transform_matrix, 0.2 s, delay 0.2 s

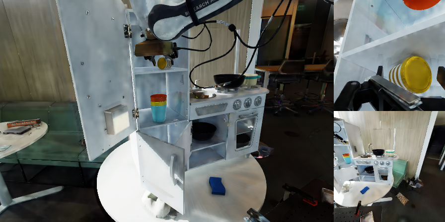R 663 199 180, 53 -47 -71, 65 76 -3, 80. Camera -43 549 218, 85 -43 -31, -46 -89 -3
matrix: -0.550 0.647 0.527 0.663 0.442 0.762 -0.474 0.199 -0.709 -0.028 -0.705 0.180; gripper: 0.080

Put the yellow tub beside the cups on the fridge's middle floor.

matrix: -0.569 0.625 0.535 0.668 0.441 0.781 -0.443 0.198 -0.694 -0.016 -0.720 0.177; gripper: 0.018
